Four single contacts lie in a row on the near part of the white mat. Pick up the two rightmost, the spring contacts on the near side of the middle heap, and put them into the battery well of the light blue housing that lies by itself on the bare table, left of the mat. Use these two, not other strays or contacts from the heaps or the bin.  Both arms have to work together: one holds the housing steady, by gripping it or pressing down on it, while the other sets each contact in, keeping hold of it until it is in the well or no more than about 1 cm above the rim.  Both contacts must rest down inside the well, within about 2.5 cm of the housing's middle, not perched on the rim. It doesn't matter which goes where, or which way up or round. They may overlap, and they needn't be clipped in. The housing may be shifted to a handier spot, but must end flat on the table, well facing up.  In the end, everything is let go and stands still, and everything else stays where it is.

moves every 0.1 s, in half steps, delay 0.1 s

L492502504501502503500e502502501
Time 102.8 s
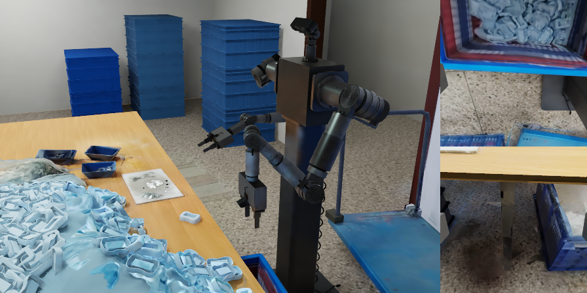C520 R476702800414540469465497593080e613672861 L529698597502600500468501595080e584674609

R502506501 L470506513500510511500e502504505
R500506500 L444514525501518522500e509510512
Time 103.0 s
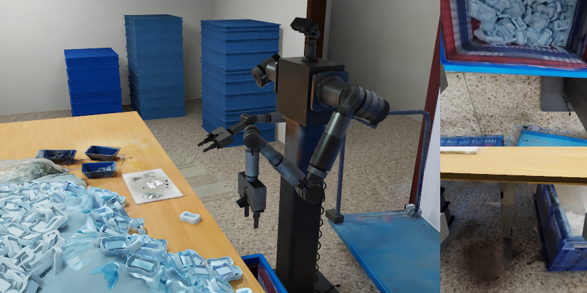C520 R476702800414539469465497593080e613672861 L527698597500600500469500595080e585675609

L424520539502526529500e514514516
L410518550502532535500e515518518
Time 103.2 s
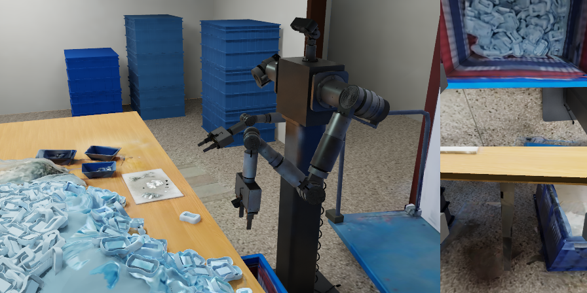C520 R476702800414539469465497593080e613672861 L521700600491600500476498597080e586676610

L401512558501534539500e519518519
L399506568501534543500e520520522
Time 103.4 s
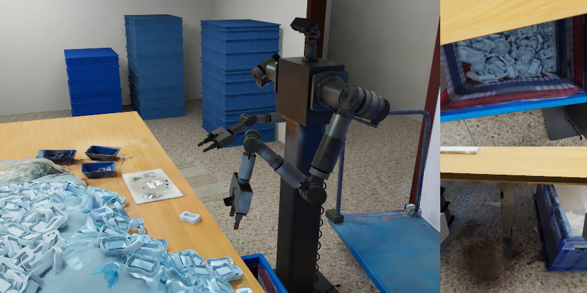C520 R476702800414539469465497593080e613672861 L510702605477597503489495599080e588678611

L401498573500534542500e522520523
L412488573498532540500e520518522
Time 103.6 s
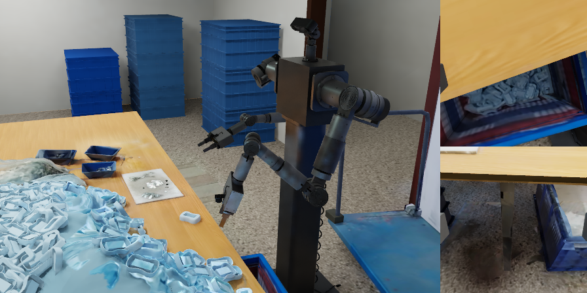C520 R476702800414539469465497593080e613672861 L496702614459591508506494600080e591680614

L424480568499528538500e520516520
L440480561499524533500e519516518
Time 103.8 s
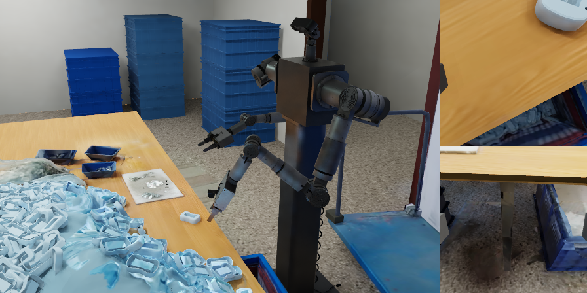C520 R476702800414540469465497593080e613672861 L489701619450586511515496599080e592681615

L457482548499518525500e515512516
L477486530499510515500e509508512
